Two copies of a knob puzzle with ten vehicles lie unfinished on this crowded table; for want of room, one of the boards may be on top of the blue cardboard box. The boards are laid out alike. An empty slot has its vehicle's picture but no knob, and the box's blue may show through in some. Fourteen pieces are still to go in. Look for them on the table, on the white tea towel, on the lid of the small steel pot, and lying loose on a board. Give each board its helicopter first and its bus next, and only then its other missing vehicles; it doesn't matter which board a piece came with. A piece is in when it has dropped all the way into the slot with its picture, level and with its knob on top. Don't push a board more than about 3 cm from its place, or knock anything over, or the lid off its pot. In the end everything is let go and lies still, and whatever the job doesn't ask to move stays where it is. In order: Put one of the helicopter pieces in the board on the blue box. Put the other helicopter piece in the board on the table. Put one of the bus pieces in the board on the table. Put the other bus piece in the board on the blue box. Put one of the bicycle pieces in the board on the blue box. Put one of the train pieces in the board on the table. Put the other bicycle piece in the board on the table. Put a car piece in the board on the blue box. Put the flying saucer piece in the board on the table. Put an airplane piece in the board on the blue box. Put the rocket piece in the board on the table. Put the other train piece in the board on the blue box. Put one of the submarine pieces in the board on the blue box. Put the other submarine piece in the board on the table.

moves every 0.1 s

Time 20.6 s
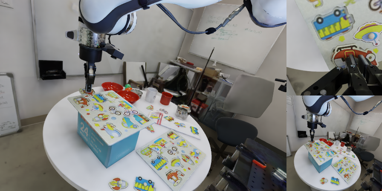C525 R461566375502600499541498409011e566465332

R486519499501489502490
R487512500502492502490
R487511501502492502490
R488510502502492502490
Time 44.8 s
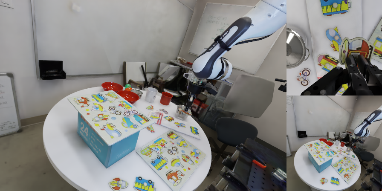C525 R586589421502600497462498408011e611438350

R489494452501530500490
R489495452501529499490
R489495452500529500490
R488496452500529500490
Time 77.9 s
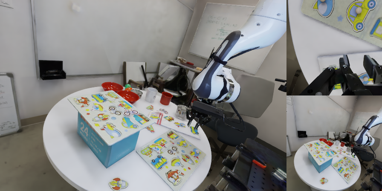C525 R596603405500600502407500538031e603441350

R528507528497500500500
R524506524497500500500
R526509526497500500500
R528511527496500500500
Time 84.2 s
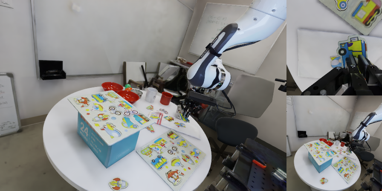C525 R585596417498600502401498516011e602440349

R476476487497496498490
R473476486497496498490
R472475486497496497490
R467474485497495497490
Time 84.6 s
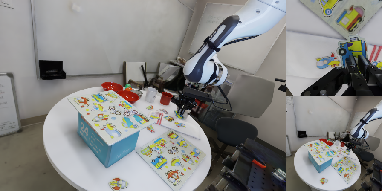C525 R575591415498600502400498510011e599438344

R475477488497496497490
R472477489498496497490
R471477490498495497490
R466476490498494496490
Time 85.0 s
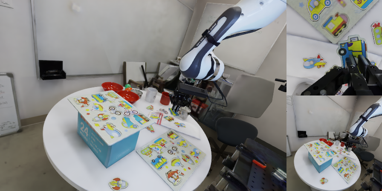C525 R565587411497600501400497503011e597436340

R474479492498496496490
R471479492498496496490
R470478492498496496490
R465477491498495496490
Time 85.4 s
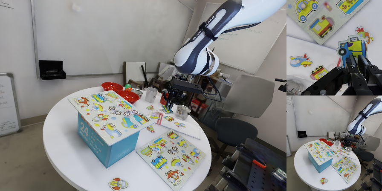C525 R554583409497600501400497496011e594435337

R474480493498496496490
R472480493498496496490
R471479492499496496490
R465478491499495496490
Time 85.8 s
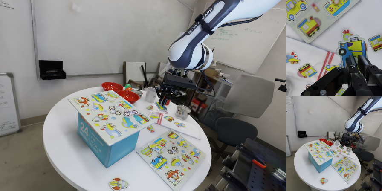C525 R543579406497600501401497490011e592435334

R473481492499496496490
R470480492499496496490
R469480491499495496490
R463479491499495496490
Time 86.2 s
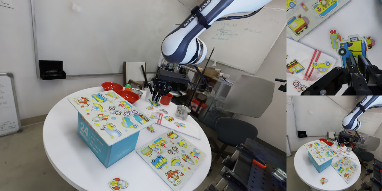C525 R533575404497600501401497484011e590435332

R472483493499496496490
R470483493499496496490
R468484493499496496490
R463484492499495495490
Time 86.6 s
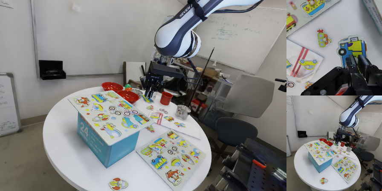C525 R522570401496600500403496478011e588435330

R471488495499496495490
R468489495500496495490
R466489496500496495490
R461487495500495495490
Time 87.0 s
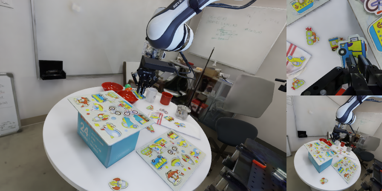C525 R512567398496600499404496471011e585436329

R470490497500496495490
R468490497501496495490
R467489497501496494490
R461487495501495494490
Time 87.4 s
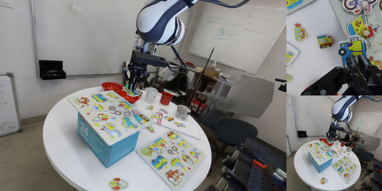C525 R501563395496600499406496465011e582439329

R469490497501497495490
R467491497501496495490
R465493497501496495490
R460493497501495494490
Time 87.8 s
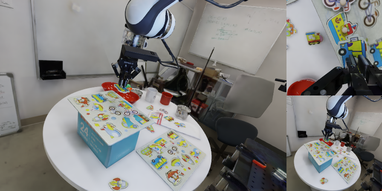C525 R490560392496600498409495460011e579442328

R468495499502496494490
R466501498502496495490
R464507498502495495490
R462510497502495495490
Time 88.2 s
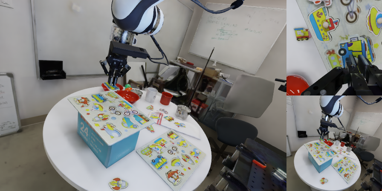C525 R479560390496600498411495454011e574448329

R470509499502496495490
R478515502502495495490
R486519504502495495490
R491520505502495495490
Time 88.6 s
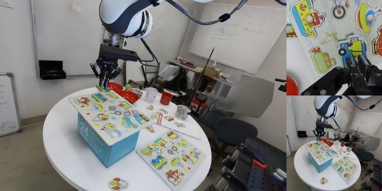C525 R472565388496600498413495450011e570456330

R493519504502495495490
R494515504502495495490
R496508504502497495490
R498505504502497495490
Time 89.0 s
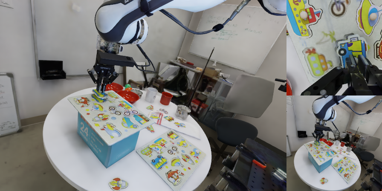C525 R470571389497600498415496447011e567461331

R500504504502496495490
R502505503502495496490
R502507503502495496490
R502508503502495496490
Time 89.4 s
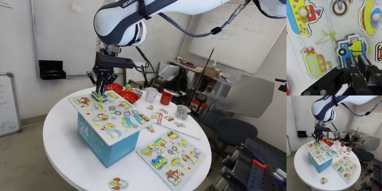C525 R470573388498600498418497444011e567462331

R502506504502496496490
R501503505502497497490
R500500505503498497490
R500499505503499497490
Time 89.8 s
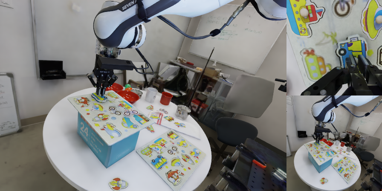C525 R470574388498600498419497442011e567463331

R500498505503499497490
R500498505502499497490
R500499503502500497490
hold
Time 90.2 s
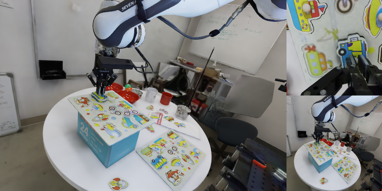C525 R470574389499600500420499440011e566464331

hold
hold
hold
hold
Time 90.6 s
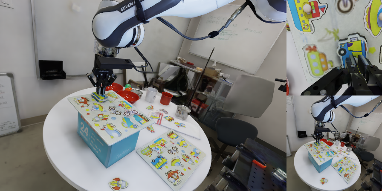C525 R470574390501600500419501441011e566465331

hold
hold
hold
hold
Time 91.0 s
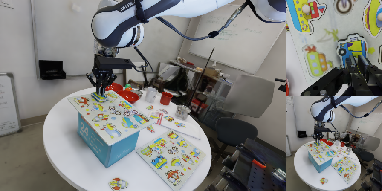C525 R470574389501600500419501441011e566465331

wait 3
R501502500
R500504500500501500490
R500505500
R500505500
R499504500
R499503501
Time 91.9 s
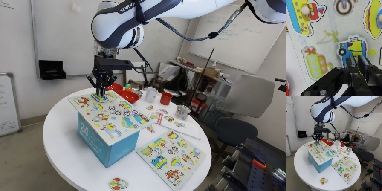C525 R470575389501600500419501442011e566465331

R498502501
R498502501
R498503501
R498503501
R497503502
R496503502
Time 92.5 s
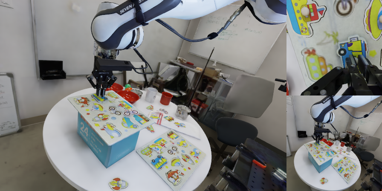C525 R470576389502600499419501442011e566466331

R497503502
R498504502
R498503501
R498503501
R498503501
R498503501
R498503501
R498503501
R498503501
R498503501
R498503501
R499497501
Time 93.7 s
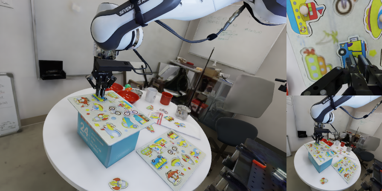C525 R470577389501600500419501442011e565466331

R500490501
R500489501
R501490500
R501493500
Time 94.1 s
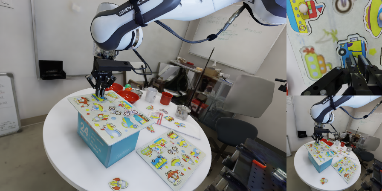C525 R470576389501600500419501442011e565467332

R501495500
R501496500
R501497500
R501496500
R500496500
R500496500
R500496500
R500497500
R500498500
hold
R499499501
R500500500
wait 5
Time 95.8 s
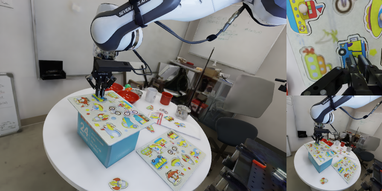C525 R470577389501600500419501442011e565467332

R500500500500501500520
R500500500500501500520
R500500500500501500519
R500500499499500500509
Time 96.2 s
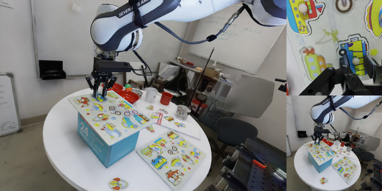C525 R470577390501600500418501442031e565467331

hold
hold
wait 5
R501493500
R501486500
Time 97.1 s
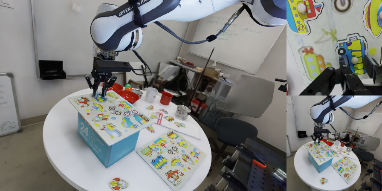C525 R469577390500600500418500442031e565467331

R508475496500503500500
R516465492499506499500
R531464485499509499500
R544467478499509498500
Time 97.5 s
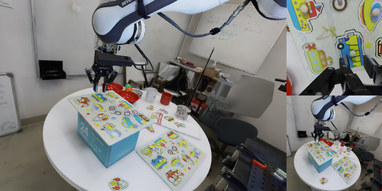C525 R470570390499600500416499446031e567462330

R553472473499509498500
R557479470500509499500
R560485469500509499500
R561488468500509499500
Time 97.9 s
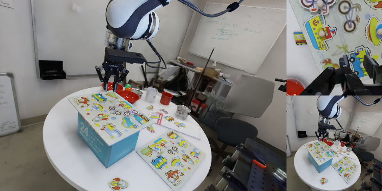C525 R482565384501600499412500453031e573448327

R561493467500509500500
R560496467501509500500
R558499468501509501500
R544498474501506501500
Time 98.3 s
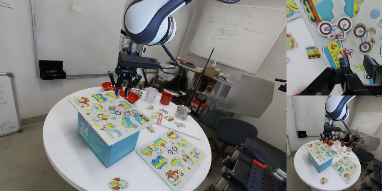C525 R495566378501600499408501460031e579438323

R536504477501506501500
R528509481501506501500
R523514484501507501500
R520515486501506501500
